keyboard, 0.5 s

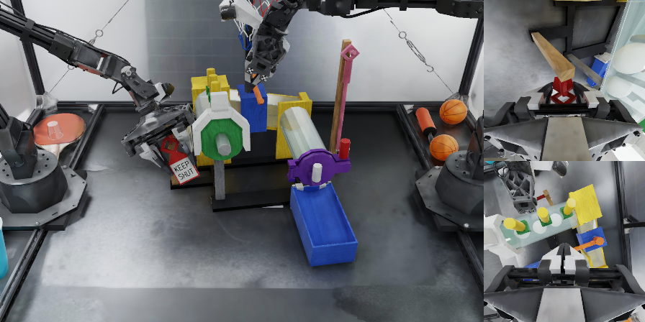R 12 487 929, -40 91 8, 21 0 98, 0. L -126 613 829, 46 86 -24, 89 -44 12, 46. Camera 729, 0 59 81, 100 0 0

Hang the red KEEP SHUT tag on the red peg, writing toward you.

L> x46
